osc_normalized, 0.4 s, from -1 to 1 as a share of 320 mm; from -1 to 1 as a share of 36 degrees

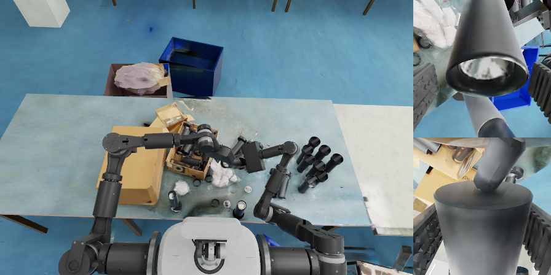R 485 -138 312, 0 80 -60, -91 -25 -34, 52. L 444 -75 386, -2 -37 -93, -50 -80 33, 68. Camera -99 28 1436, 55 -1 -84, 2 -100 3

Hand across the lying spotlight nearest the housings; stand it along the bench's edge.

[-0.002, 0.006, 0.005, 0.008, 0.001, -0.001, 0.72, 0.034, -0.037, -0.047, 0.000, 0.000, 0.000, -0.70]
